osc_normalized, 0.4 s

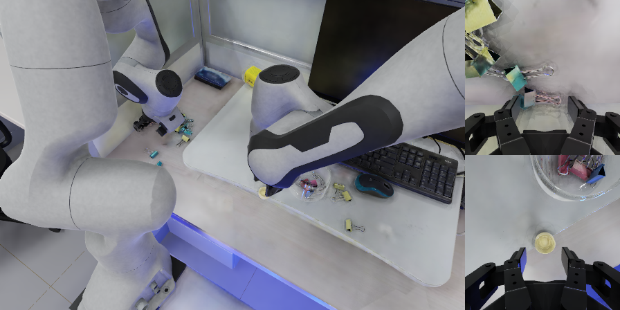R 304 135 110, 0 0 -100, -53 -85 0, 46. L 404 611 29, 19 57 -80, -98 18 -10, 61. Camera -112 -7 735, 56 31 -76, 48 -87 0

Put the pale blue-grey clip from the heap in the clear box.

[0.000, 0.000, 0.000, 0.000, 0.000, 0.000, -0.08, 0.006, -0.007, 0.019, -0.001, -0.005, 0.000, 0.51]
